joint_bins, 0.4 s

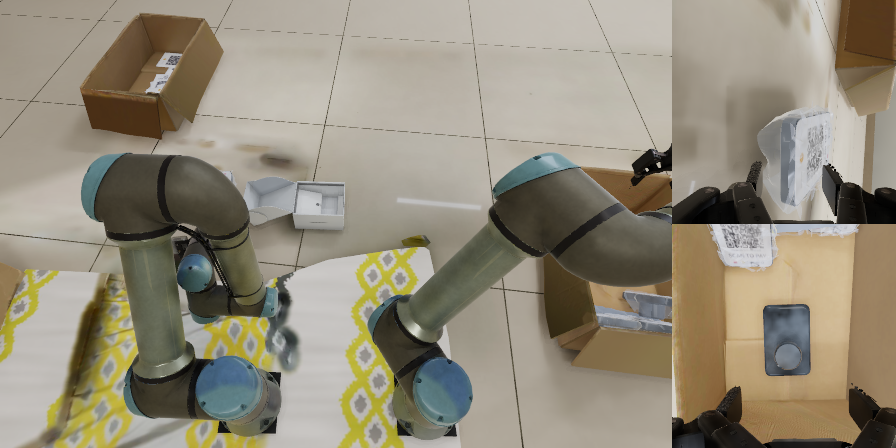R joints 29 -58 56 -88 -90 -53, 467 -770 272, 0 0 -100, 11 99 0, 88. L joints 88 -52 149 -248 -80 85, 496 375 72, 87 16 -47, 46 9 88, 53. Camera -126 -11 1005, 54 2 -84, 2 -100 -1

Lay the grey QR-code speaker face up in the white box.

128 128 128 128 128 128 254 129 130 121 132 127 129 153
